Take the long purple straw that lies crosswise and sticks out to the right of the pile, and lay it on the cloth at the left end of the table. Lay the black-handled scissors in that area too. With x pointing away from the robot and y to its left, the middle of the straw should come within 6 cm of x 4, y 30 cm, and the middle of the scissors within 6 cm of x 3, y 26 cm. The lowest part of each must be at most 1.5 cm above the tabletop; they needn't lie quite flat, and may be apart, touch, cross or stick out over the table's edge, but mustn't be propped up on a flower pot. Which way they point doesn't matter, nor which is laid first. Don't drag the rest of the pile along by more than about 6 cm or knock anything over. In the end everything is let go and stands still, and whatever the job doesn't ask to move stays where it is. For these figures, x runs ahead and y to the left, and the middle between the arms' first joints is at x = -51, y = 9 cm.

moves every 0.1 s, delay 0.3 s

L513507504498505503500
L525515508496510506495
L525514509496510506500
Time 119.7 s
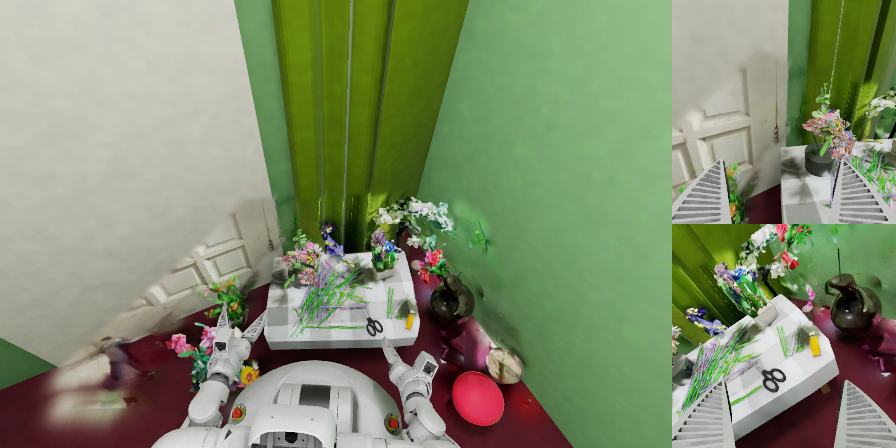C552 R556786349505564577587535465118e525748213 L430768372508535593600500492119e414739207

L526514510496510506493
L529516511496511507495
L524513510497509506500
L524513510497510506494
L528516511496511507494
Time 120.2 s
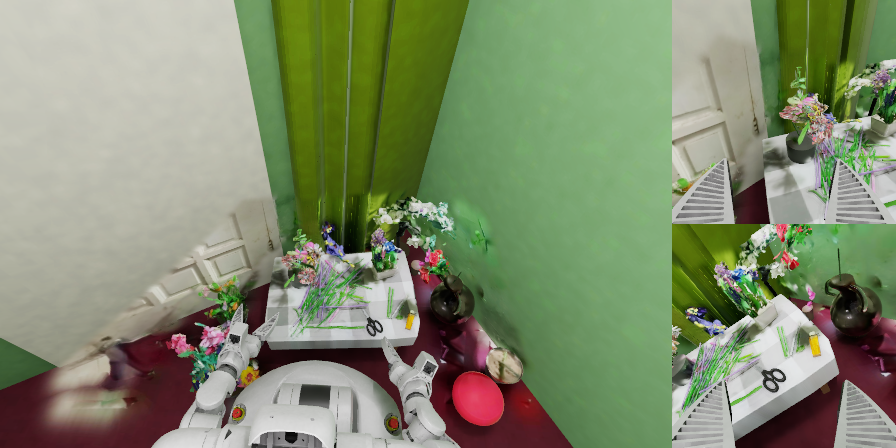C552 R556786349505564577587535465118e525748213 L442775376519542589597508476110e407745218

L523513511496509507500
L522512511497510507495
L526515512496511507495
L521513511497509507500
L520511513497509507495
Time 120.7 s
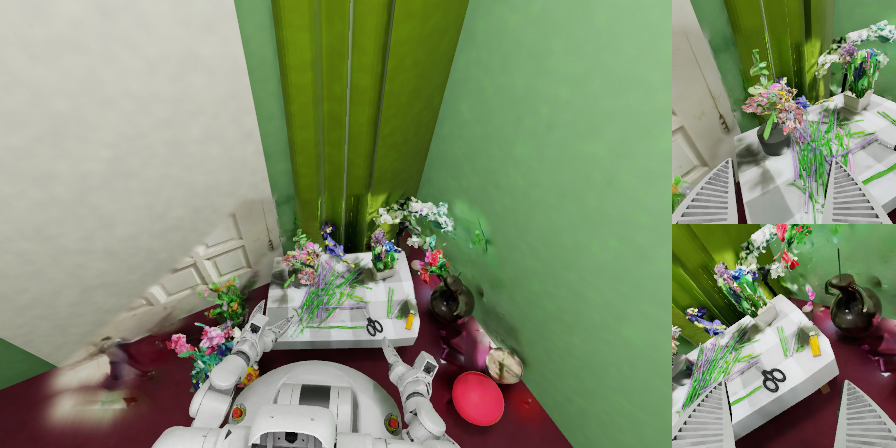C552 R556786349505564577587535465118e525748213 L456783380529551581590515458101e398752237

L525515512496511507495
L520512513497509507500
L521512512497509507494
L526514512496511507494
L521511513497509506500
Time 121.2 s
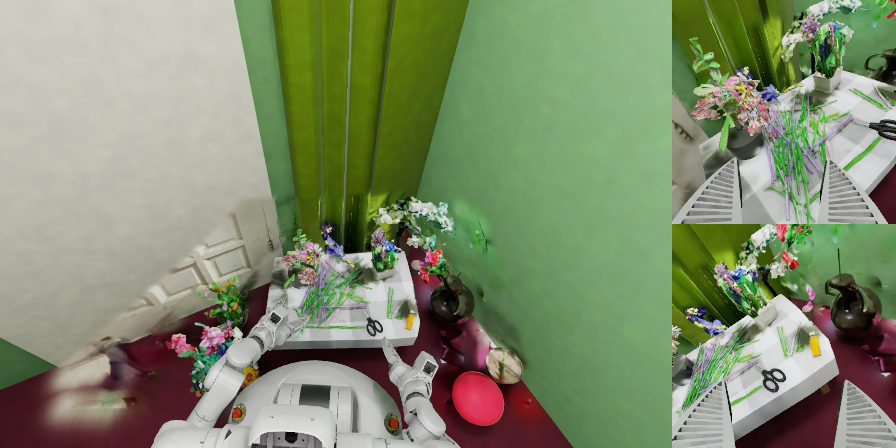C552 R556786349505564577587535465118e525748213 L470791385537561570578520441092e393755260

L519510515497509506495
L525514513496510507495
L520510514498508506500
L520509515497509506494
L526513513496511507494
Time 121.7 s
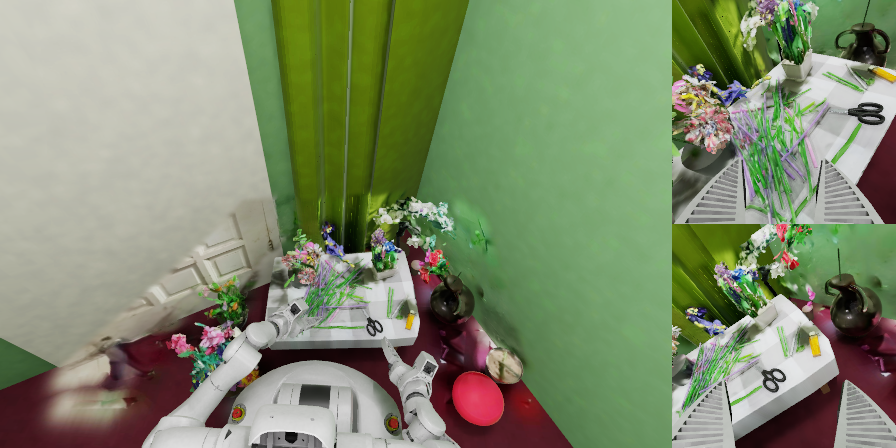C552 R556786349505564577587535465118e525748213 L484800389542570558564522426081e393752284

L519508516498508506500
L521508516498508505495
L529512514496511506495
L525507515497509505500
L524504518498509505495
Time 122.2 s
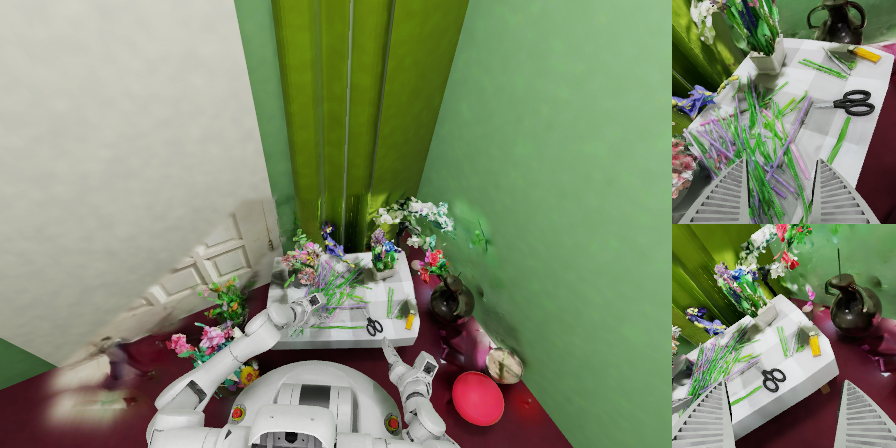C552 R556786349505564577587535465118e525748213 L496808393542579545548523415072e398745306

L527509513497510505495
L525505515498509505500
L516500511499505502500
L513499509499504502494
L514505505498505503494
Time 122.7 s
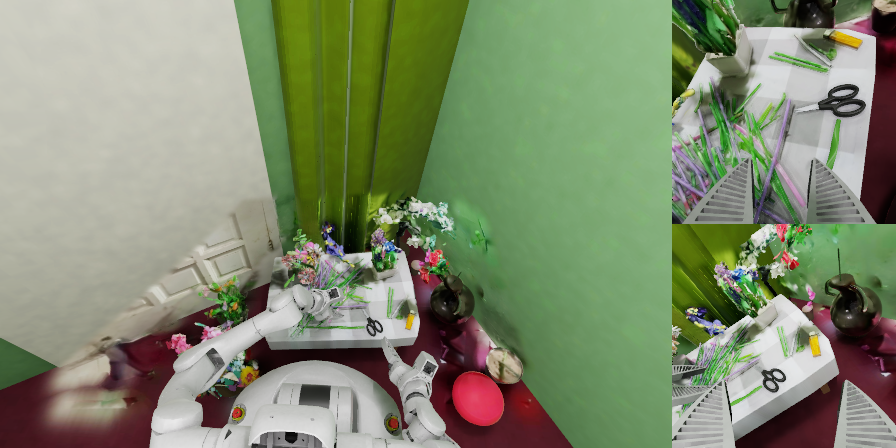C552 R556786349505564577587535465118e525748213 L509816398540586531529520406062e408735324

L515502506499505502500
L512501506499504501500
L509502504499503501500
L508501504499502501500
L508501502499502501500
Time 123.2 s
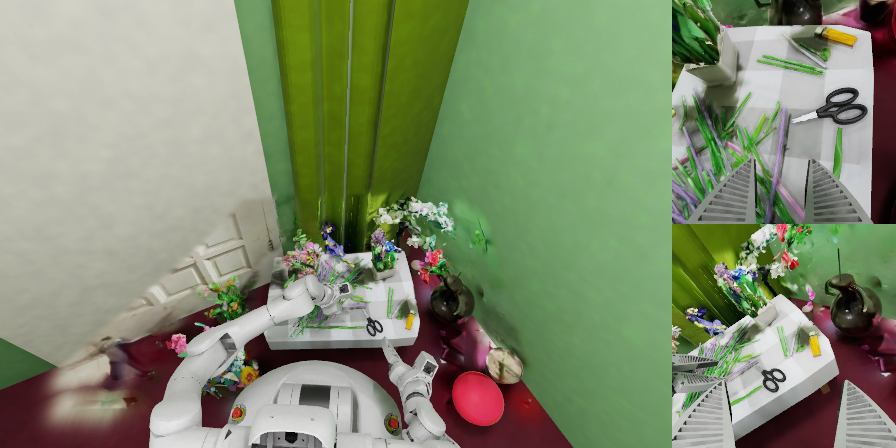C552 R556786349505564577587535465118e525748213 L515818401539589525520518404056e417728331

L507500502500502501500
L507501502500503501500
L506501502
L505500503
L503500502
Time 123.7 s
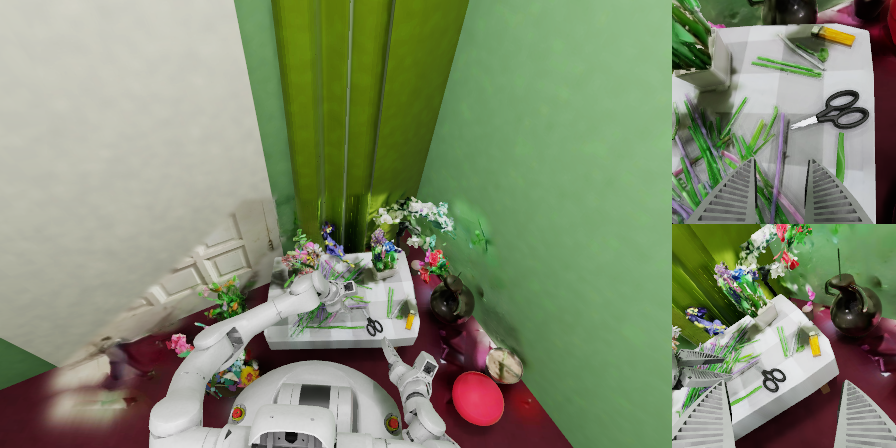C552 R556786349505564577587535465118e525748213 L518820402538590522517517403056e421725334

hold
hold
hold
L504509504500501501482
L508518507500500501482
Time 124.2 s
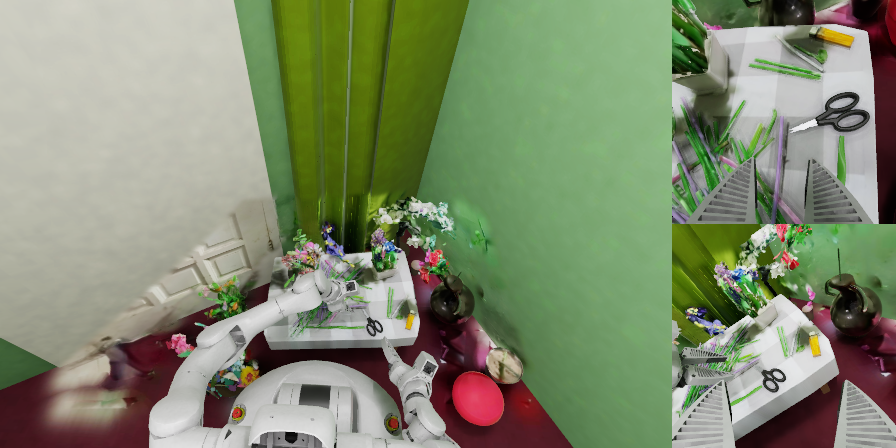C552 R556786349505564577587535465118e525748213 L519820402538590522515517403056e424724335

L511521507500500500474
L512522507500500500483
L509518504500500500493
L507512502
L504508501
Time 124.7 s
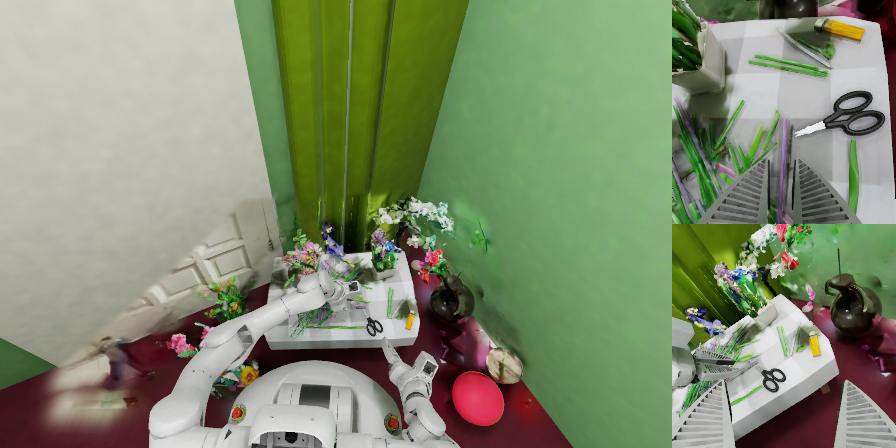C552 R556786349505564577587535465118e525748213 L522827405537590522515517403021e429724335

L503506500
L501503500500500500483
L500501499500500500483
hold
hold
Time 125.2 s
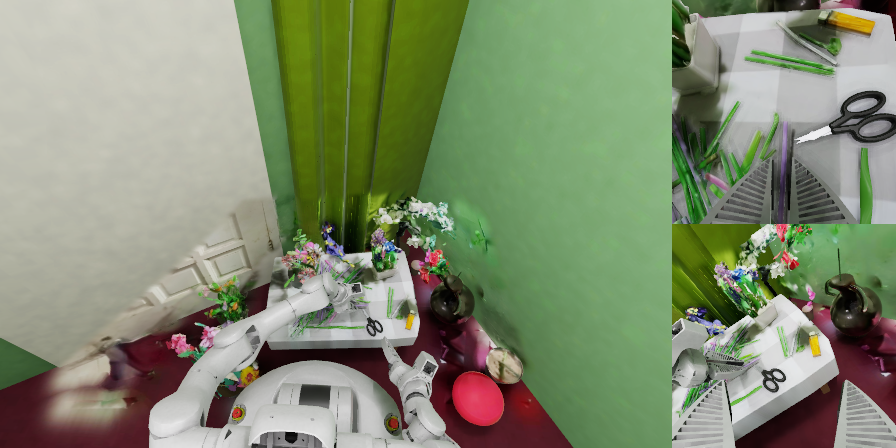C552 R556786349505564577587535465118e525748213 L524832407537590522515517403011e434725335

hold
L499493501
L499485501
L495466496
L490451493
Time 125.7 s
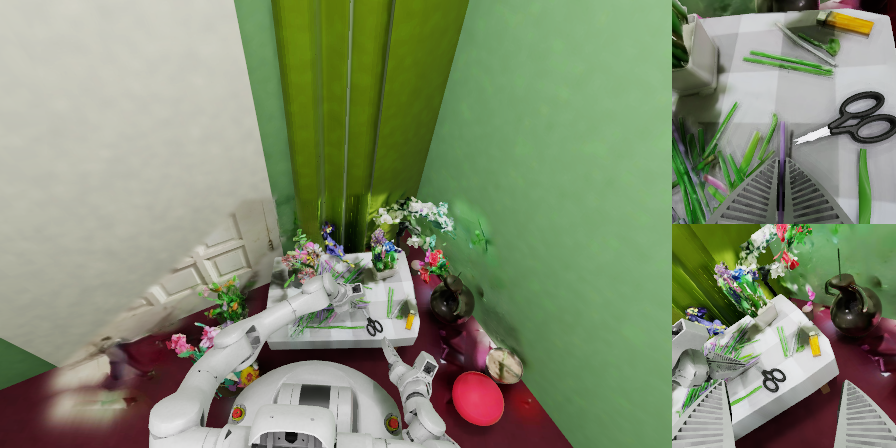C552 R556786349505564577587535465118e525748213 L525832406537590521515517403004e434724335

L491468497
L495490502
L498499501
hold
hold
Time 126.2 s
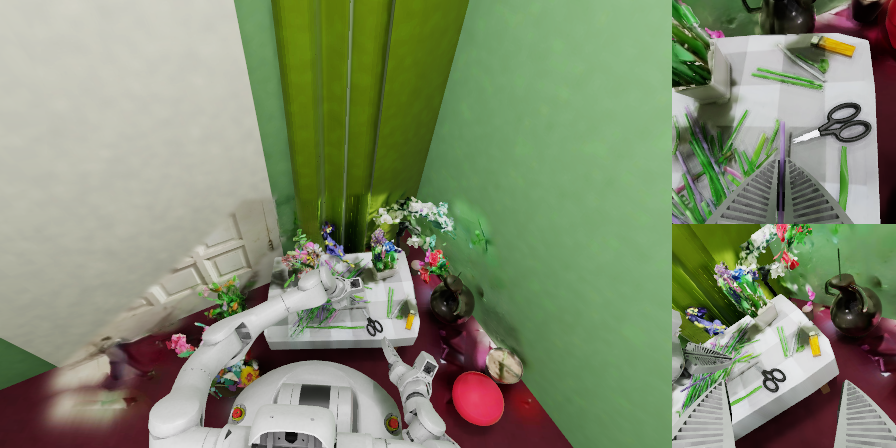C552 R556786349505564577587535465118e525748213 L523818404537590521515517403004e426723336

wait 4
L485499497500493498497
L471499495500486496497
L474507491499490497497
L474509487499490497497
L469504490500486495497
L476508487499490497497
L476510485498490497497
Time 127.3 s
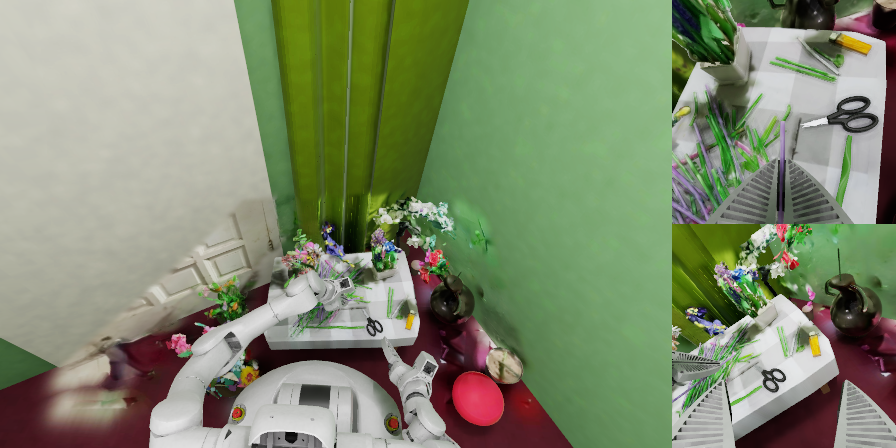C552 R556786349505564577587535465118e525748213 L513816404538588529530517406004e418730330

L469504490499486495497
L477508488499490497497
L478510486499490497497
L469504492500486496497
L479507489498491497497
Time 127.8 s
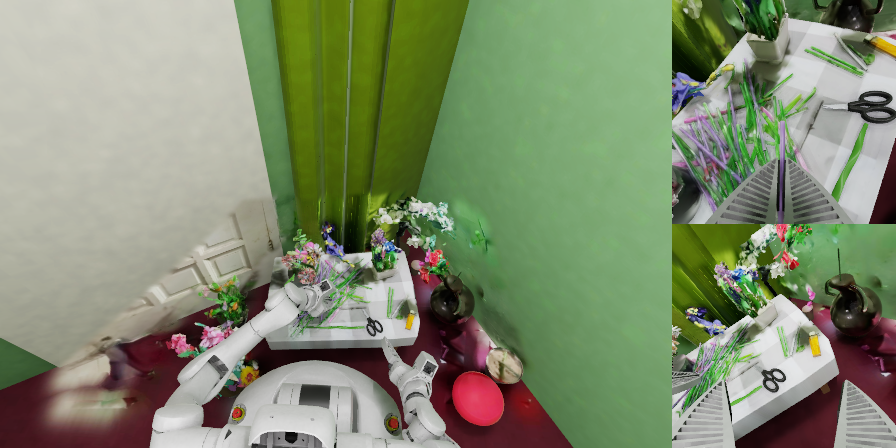C552 R556786349505564577587535465118e525748213 L499815402537585538551515416004e409742316

L481509488497490498497
L472504494498485497497e540537451
L489508485496490497497e537528463
L486507487496487496497e534522466
L479508491497484495497
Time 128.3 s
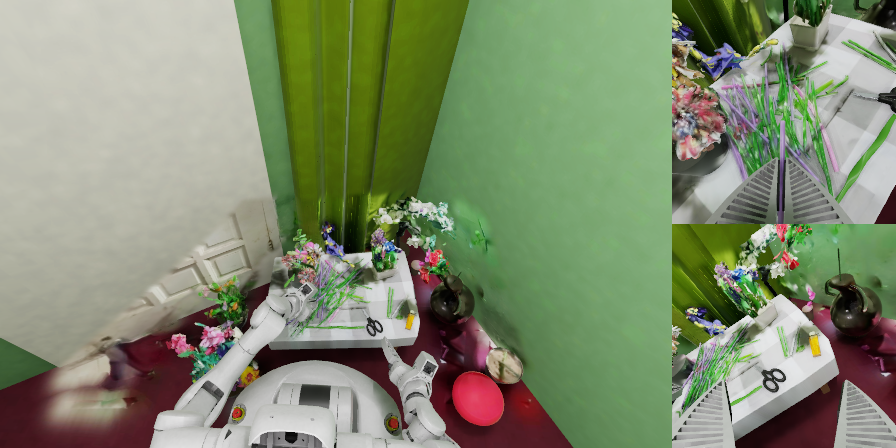C552 R556786349505564577587535465118e525748213 L483815402533582547568514428004e408752301

L489506493498491496497
L488505495498491497497
L474504501498485497497e527507482
L473505501497483496497
L477507501497483496497
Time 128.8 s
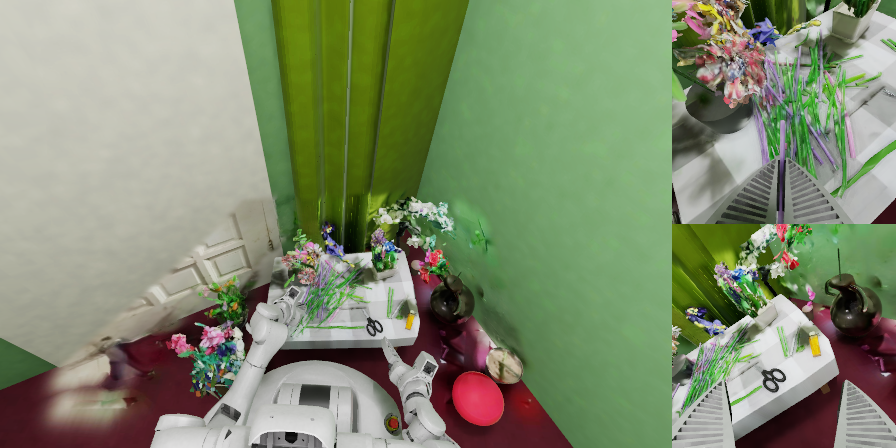C552 R556786349505564577587535465118e525748213 L471818399525582551583509445004e422761287

L473507503497482497497
L474507502497483497497
L476510507497484497497
L479512512497486498497
L489509512498491498497
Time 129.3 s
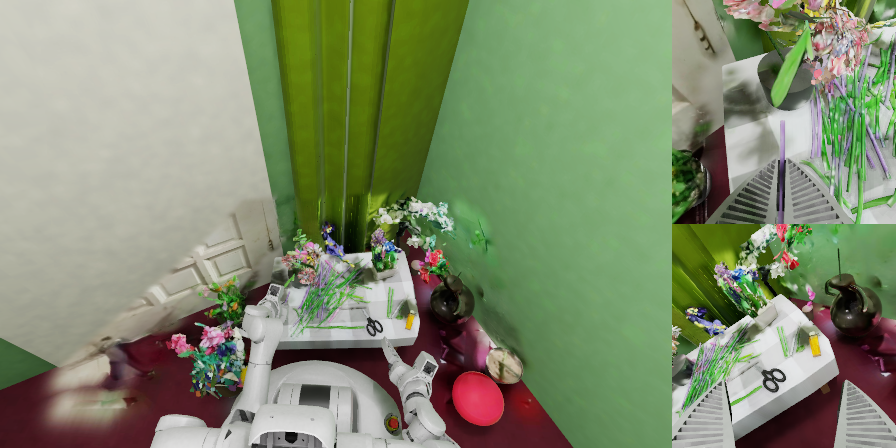C552 R556786349505564577587535465118e525748213 L452820401511583554597504474004e435763282

L499510514499496498497
L502512514
L505510513499501499497
L504508510
L503506509
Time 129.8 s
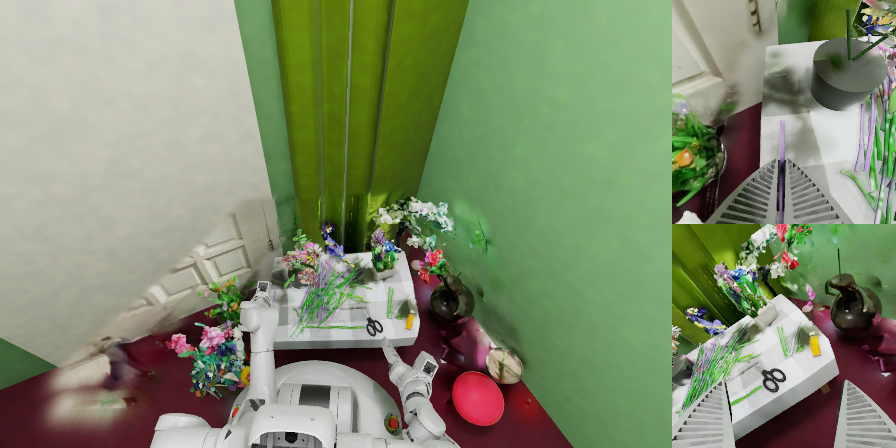C552 R556786349505564577587535465118e525748213 L441826405503586552600501493004e443760286

L502506507500500500497
L503505506
L505504506
L504504505499500499497
L504504505e495499507
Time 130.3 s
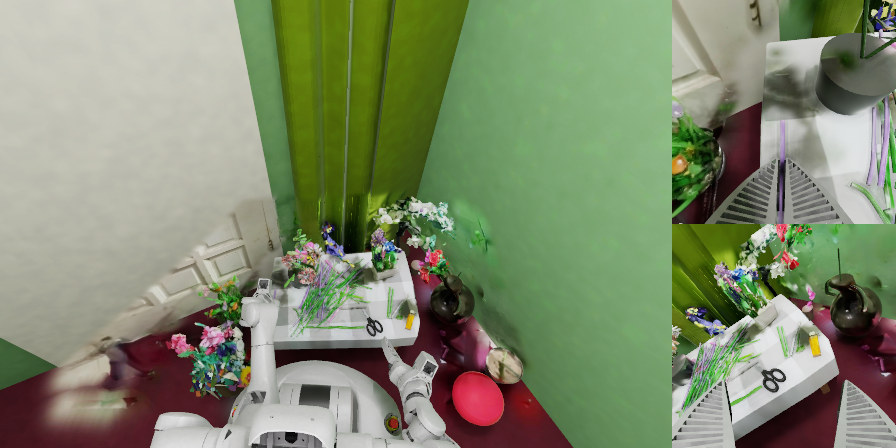C552 R556786349505564577587535465118e525748213 L440830409503586550600501493004e444759290

L503504505
L500503502
L502501501
L502500501
L502501501
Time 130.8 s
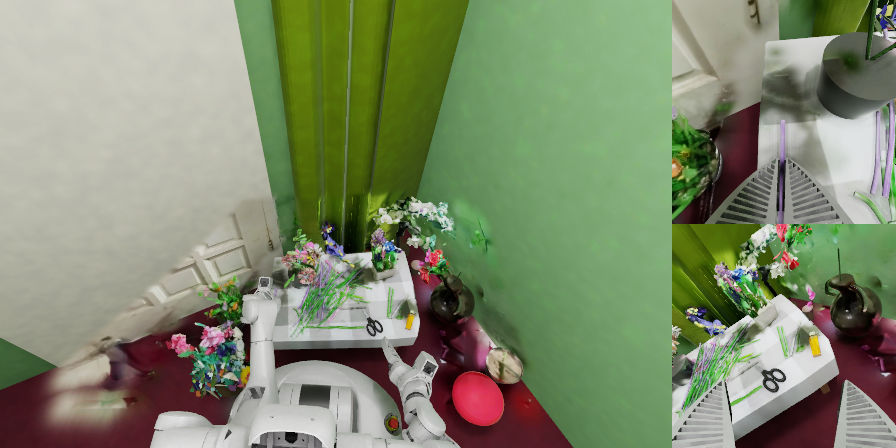C552 R556786349505564577587535465118e525748213 L441832411503587550600500494004e443759292

L502501501
hold
hold
hold
L501500500500500500515
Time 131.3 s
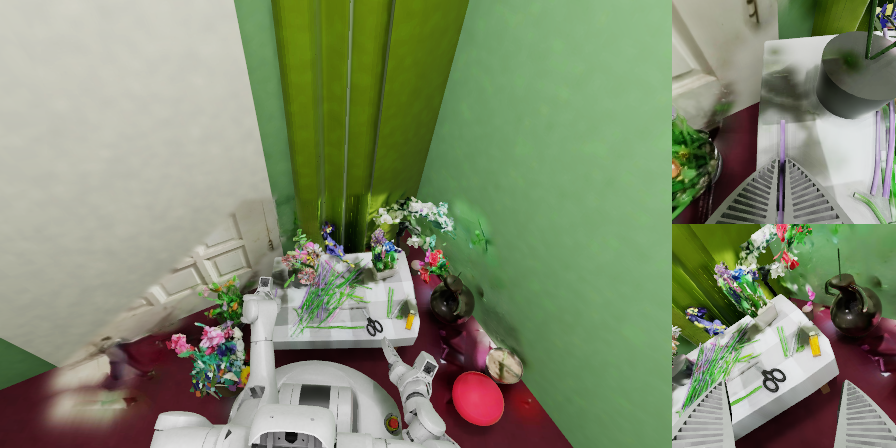C552 R556786349505564577587535465118e525748213 L441832411503587550600500493004e443759292

L501500500500500500515
L501500500500500500512
hold
hold
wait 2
L499489496
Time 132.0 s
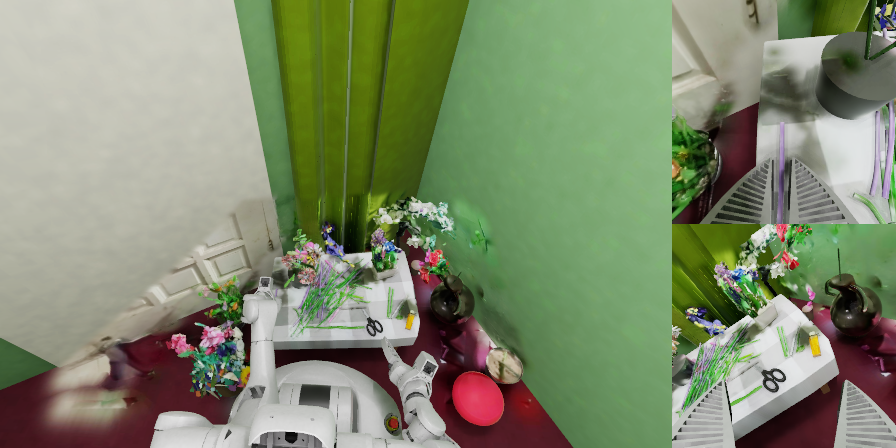C552 R556786349505564577587535465118e525748213 L441832411503587550600500493017e443759292

L498478493
L486475487503499501500
L478477483506498501500
L471476477508497500500
L467473474510496500500
L464472472511496501500
L465472472511496500500
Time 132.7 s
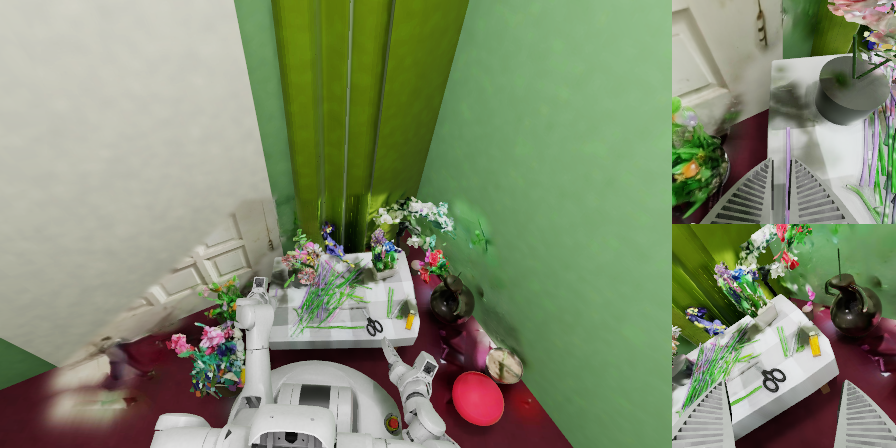C552 R556786349505564577587535465118e525748213 L437820407503583556600500494017e440761285

L468472472511497499500
L469471473511497500500
L482484482506498500500
L495498492
L500501498
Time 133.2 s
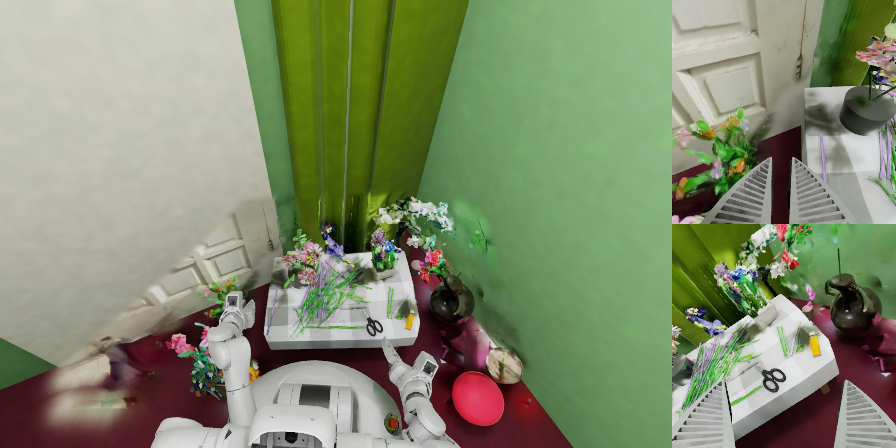C552 R556786349505564577587535465118e525748213 L420804395499569572600501501017e439764262

hold
hold
R496500504501499500500e502502501
R486500514502495501500e509506505
R472499527504490502500e519513512
R458498539506486502500e528518518
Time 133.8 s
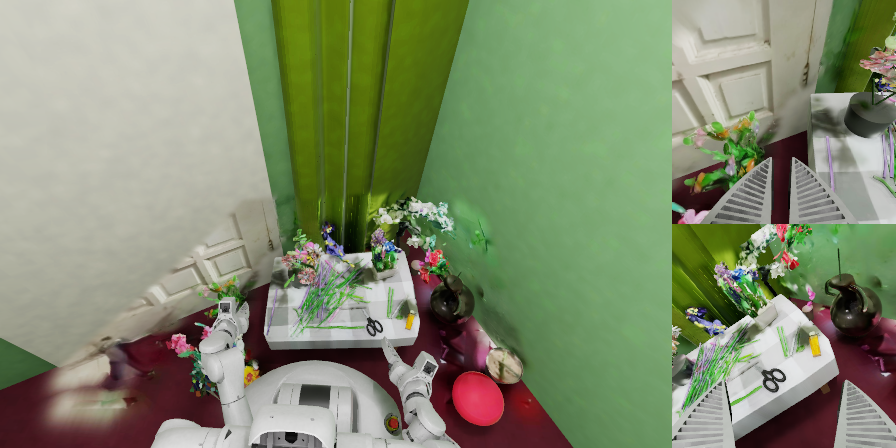C552 R556786350505564577587535465118e526748214 L417801392498567574600501502017e440763256

R449499545507482501500e536521524
R445501547507479499500e543522531
R443506544506477497500e549521538
R447513539504476494500e554517544
R456521534502477491500e558511548
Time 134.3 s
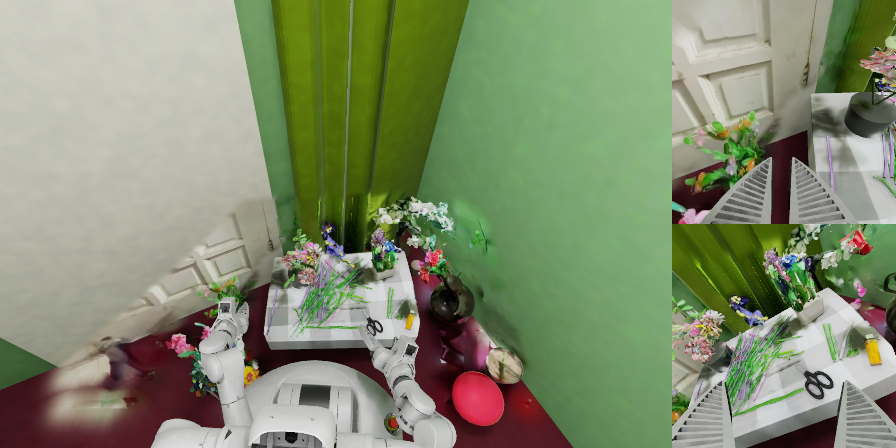C552 R534787365484558580591540489118e537755221 L417801392498567574600501502017e440763255

R473529530501478487500e558504550
R491536526500480485500e557496549
R513540524499484483500e555488546
R533540522499488482500e551482542
R549537522499491481500e546479536
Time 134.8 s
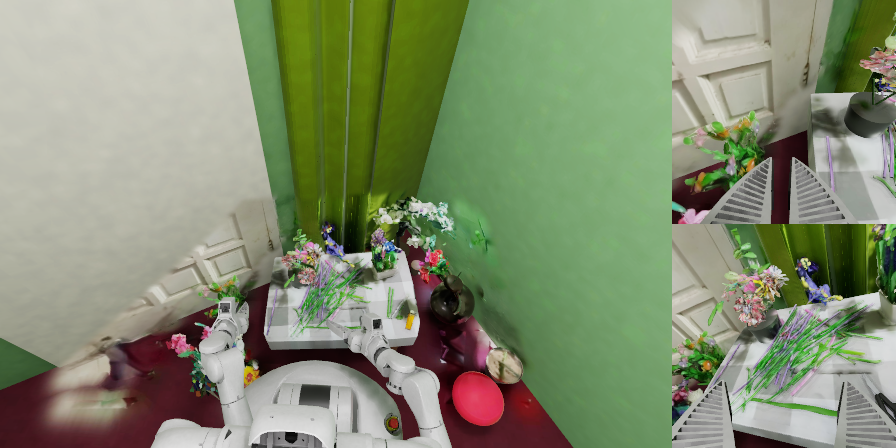C552 R509800378459559569591529529118e563760243 L417801392498567574600501502017e440763255

R557530520498493483500e539477532
R557521518498496485500e531479526
R548513515499498488500e522483518
R531505511500499493500e513489510
R514500507e506495504
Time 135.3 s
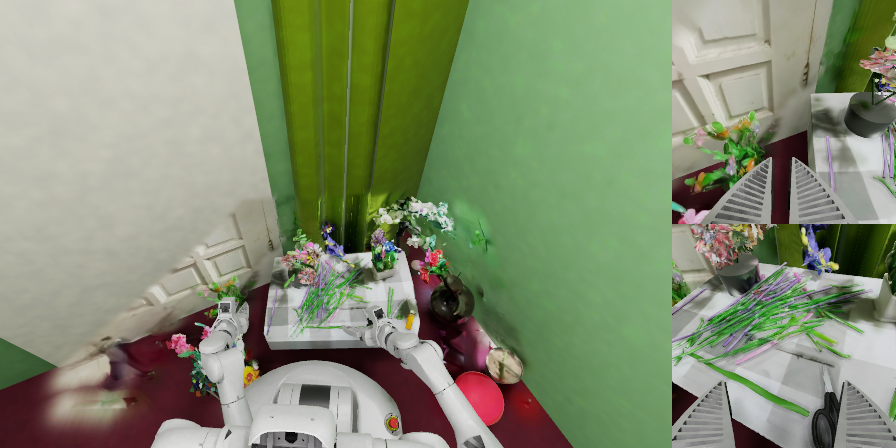C552 R526821386466574558589504546118e584752261 L417801392498567574600501502017e440763255

R503499502
hold
hold
hold
hold
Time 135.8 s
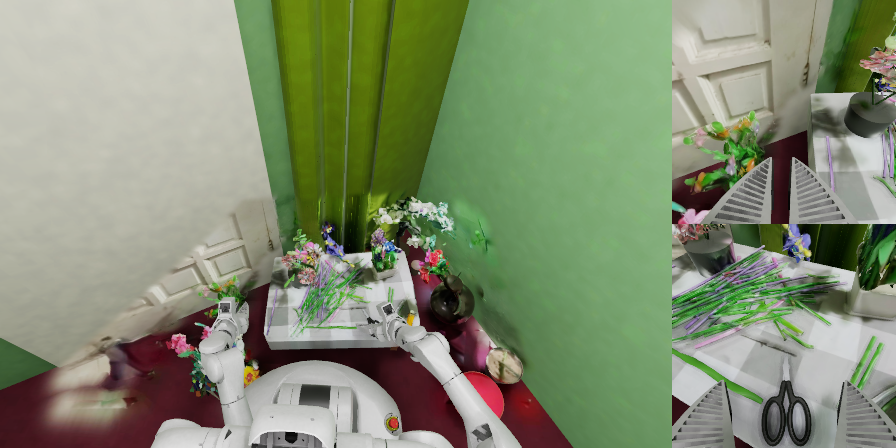C552 R536823389472577558588497547118e590748266 L417801392498567574600501502017e440763255

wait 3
R499506503500500500460
R498511506500500500460
R499508507500500500460
R499507508500500500460
R499510509501500500469
R499508508501500501493
R499508505
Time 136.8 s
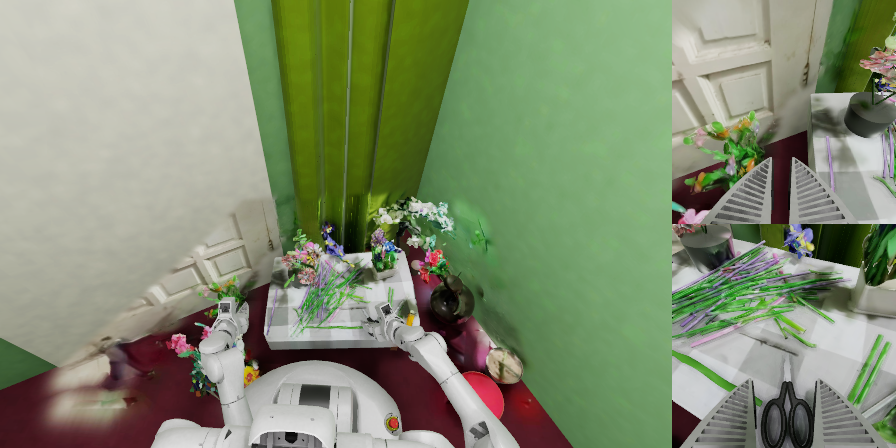C552 R536827391472577557588497548053e588749267 L417801392498567574600501502017e440763255

R500509504
R500507503
R500504503
R500501502500500500467
R500500501500500500467
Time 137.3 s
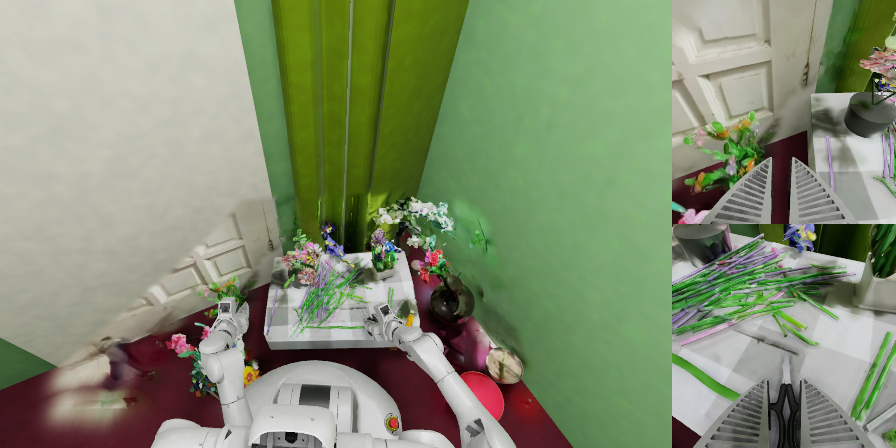C552 R535832393471576558588497548032e587750268 L417801392498567574600501502017e440763255

R501500501500500500483
R501500501500500500483
R501500501500500499483
R501494501
R501488500
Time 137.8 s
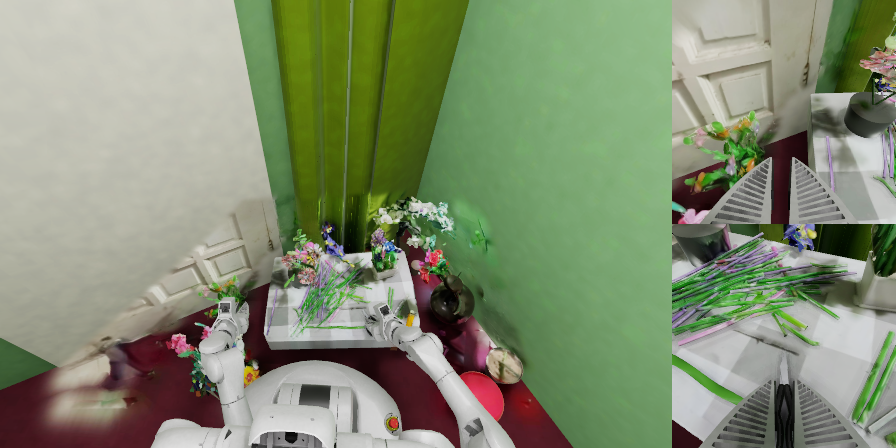C552 R535833393471576558588497548017e587750268 L417801392498567574600501502017e440763255

R502487501
R501488500
R500487500
R499485500
R500485500
R500484500
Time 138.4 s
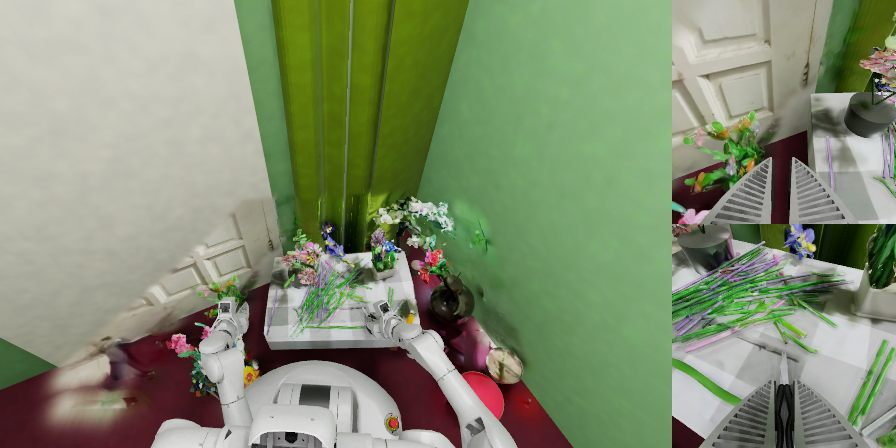C552 R534828393471576558588497548017e587749269 L417801392498567574600501502017e440763255

R500489500
R500489500
R500486500
R499484501
R499484501
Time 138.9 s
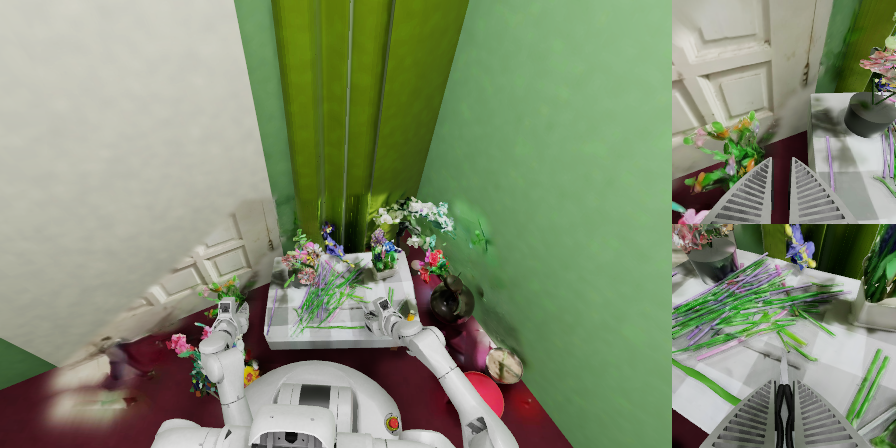C552 R533821393471577558588497548017e588749270 L417801392498567574600501502017e440763255

R498484501
R499488500
R500494500e506495502
R501498500e506495501
R502498502
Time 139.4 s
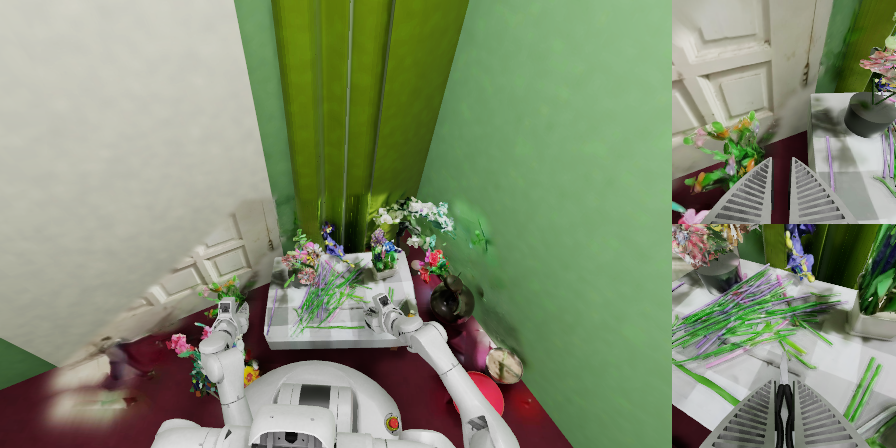C552 R532814393471577558588497548017e588748271 L417801392498567574600501502017e440763255

hold
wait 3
R496501502500500501490e499501501
R484504505500501504490e495503505
R468505511500501507490e489507510
R452506517500502508490e482510517
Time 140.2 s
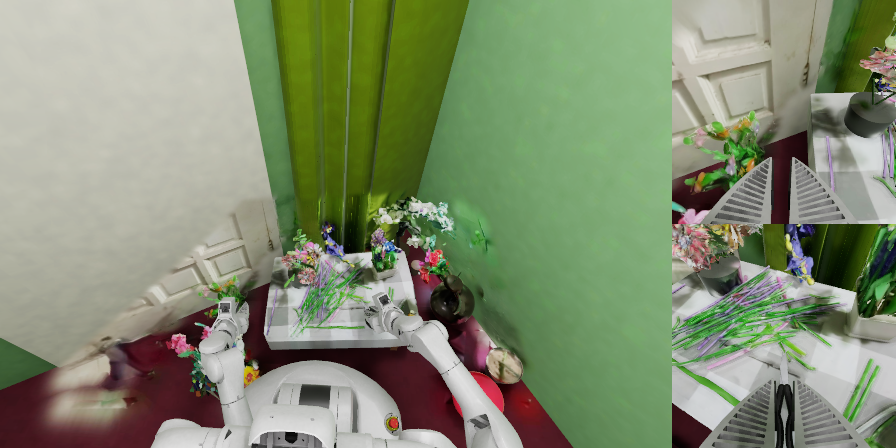C552 R532813393471577558588497548017e589748273 L417801392498567574600501502017e440763255

R438505521500503510490e476512523
R426502523500502511490e472511527
R418501523500502511490e468509531
R413499521500503509490e465506534
R413499517499502507490e464502537
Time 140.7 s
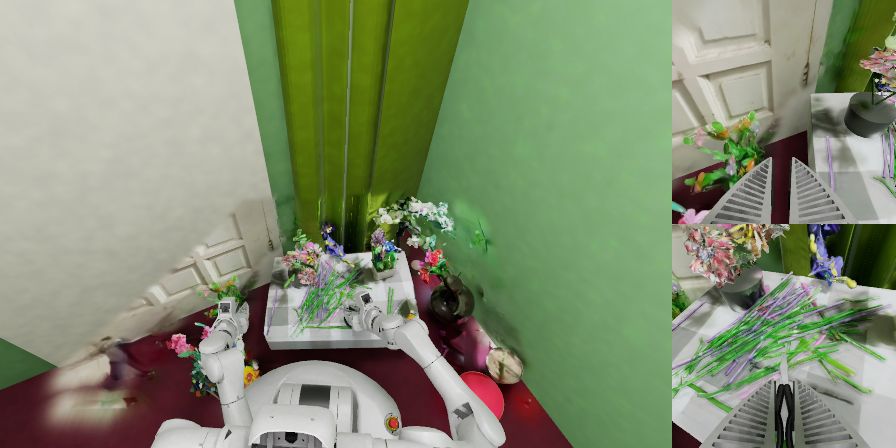C552 R509819397463574556589510545017e581751279 L417801392498567574600501502017e440763255

R417498513499501504490e463497539
R426500510499502500490e463493539
R436501507500502497490e464489538
R451500507502502494490e467486535
R466500508503502492490e470484531
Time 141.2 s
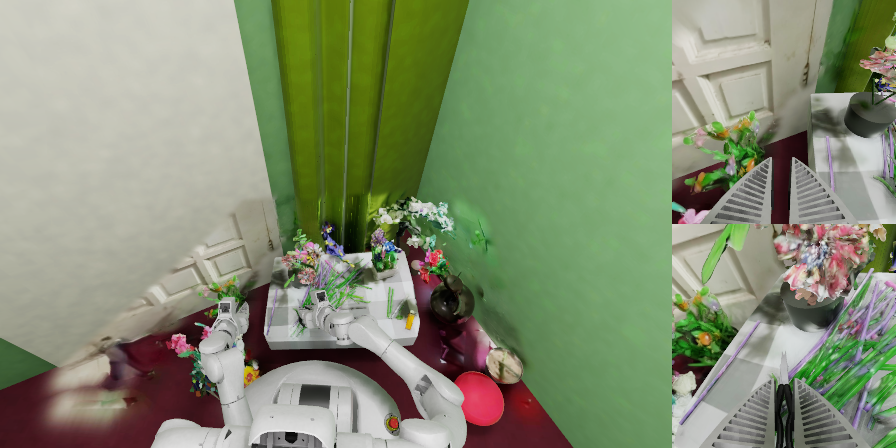C552 R466825399458573554588521542017e563753295 L417801392498567574600501502017e440763255

R478499511504502490490e473483528
R488498513504502490490e476483524
R495496513505502491490e482485519
R500495512505502493490e487488513
R499494510503502497490e492493508
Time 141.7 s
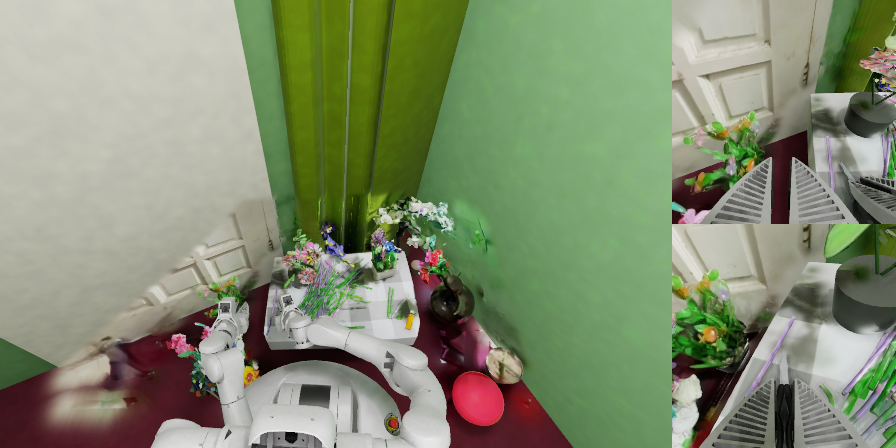C552 R449830399471577556592507539017e548747310 L417801392498567574600501502017e440763255

R498495505e496497504
R498498501
hold
hold
hold
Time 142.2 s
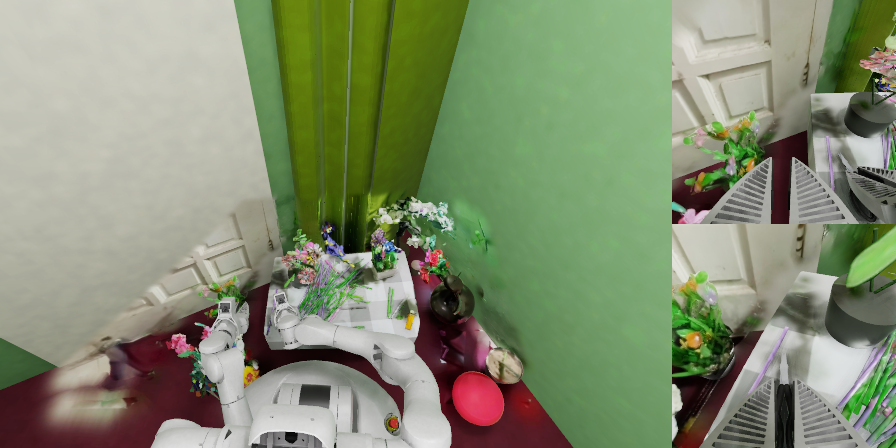C552 R449830403479577561593497536017e543743315 L417801392498567574600501502017e440763255

hold
R499500500500499500515
R500500500500500500515
R500500500500500500513
hold
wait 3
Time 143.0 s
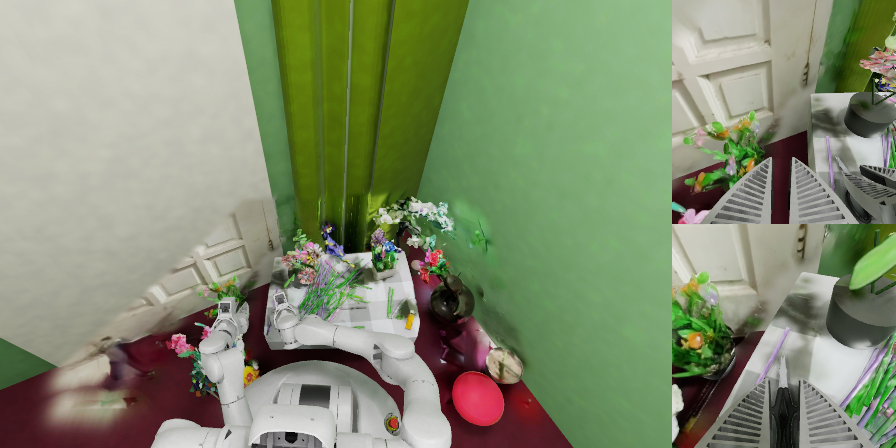C552 R448829403479576561593497536029e543742315 L417801392498567574600501502017e440763255

R501494498
R501488497
R502485497
R502489499
R503491496500500499540
R504490492500500499540
R504489490500500500535
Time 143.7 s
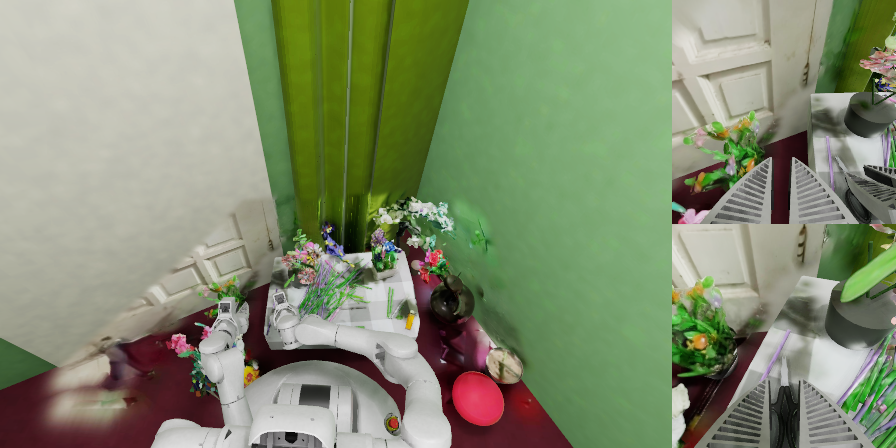C552 R449826401479576561593497536029e545742315 L417801392498567574600501502017e440763255

R505490490500500500518
R505491489500500500509
R504492489
R503494492e512487511
R503494500
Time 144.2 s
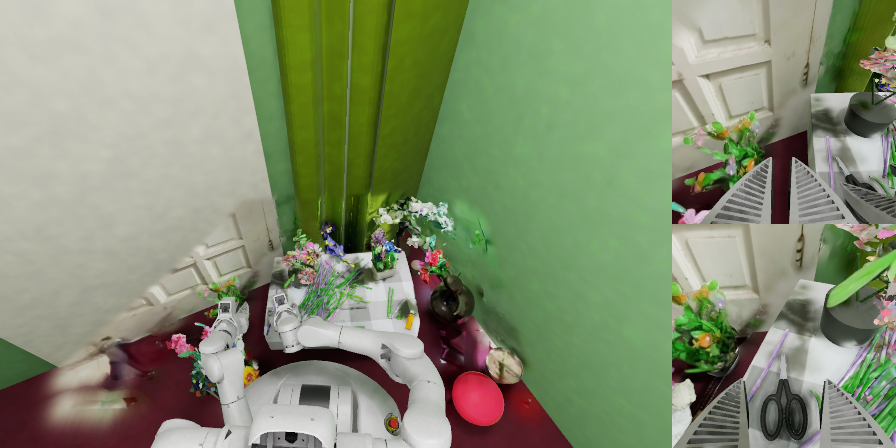C552 R451821397479576561593497536082e549741316 L417801392498567574600501502017e440763255

R502490510e502497502
R501496504e499504496
hold
Re500504496
Re499505496
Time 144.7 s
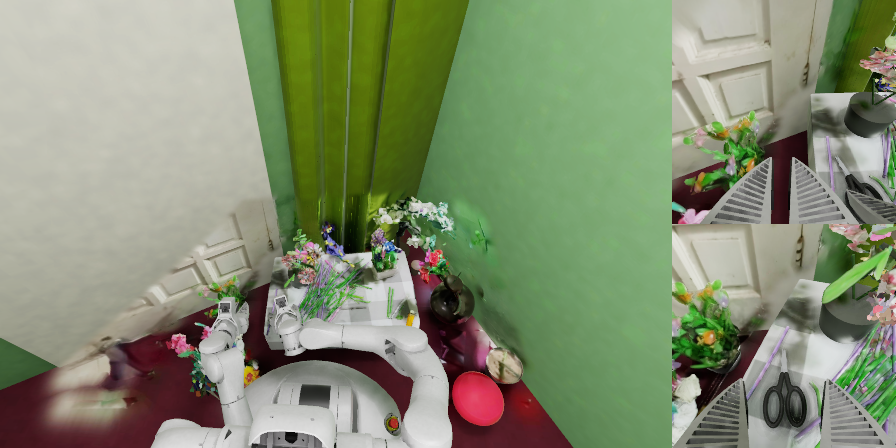C552 R451819395479576561593497536083e552738319 L417801392498567574600501502017e440763255

Re499505496
Re499505496
Re499505496
Re499505495
Re499505495
